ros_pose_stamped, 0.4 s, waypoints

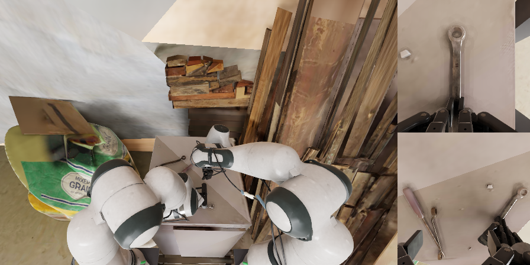R 422 -19 159, -12 23 -96, -90 -44 1, 89. L 282 6 16, -2 -19 -98, -100 0 2, 11. Camera -61 11 1107, 63 -2 -78, 1 -100 3
right_pose: {position: {x: 0.4216, y: -0.0190, z: 0.1587}, orientation: {x: -0.841, y: 0.524, z: 0.114, w: 0.067}}
right_gripper: {position: 0.0892}
left_pose: {position: {x: 0.2822, y: 0.0058, z: 0.0163}, orientation: {x: 0.706, y: -0.702, z: 0.060, w: 0.076}}
left_gripper: {position: 0.0112}

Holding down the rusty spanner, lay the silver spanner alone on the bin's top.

right_pose: {position: {x: 0.4239, y: -0.0178, z: 0.1598}, orientation: {x: -0.841, y: 0.524, z: 0.113, w: 0.069}}
right_gripper: {position: 0.0887}
left_pose: {position: {x: 0.2860, y: 0.0100, z: 0.0136}, orientation: {x: 0.700, y: -0.709, z: 0.064, w: 0.066}}
left_gripper: {position: 0.0000}
